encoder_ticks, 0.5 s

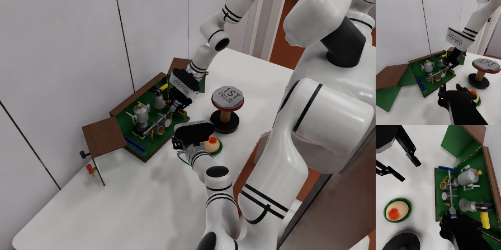R joints 111 101 -35 67 -45 8 -21, 438 -27 97, 36 16 -92, 93 -9 35, 24. L joints -4 -75 -28 -111 50 17 93, 318 107 137, 64 -57 -51, -69 -72 -6, 41. Camera 6 583 849, 34 -56 -76, -85 -53 0
3314,3195,1654,2812,1533,2142,1810,24,2005,1198,1726,780,2613,2240,3108,41

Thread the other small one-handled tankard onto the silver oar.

3301,3210,1652,2796,1532,2141,1810,16,2005,1198,1726,780,2613,2240,3108,41
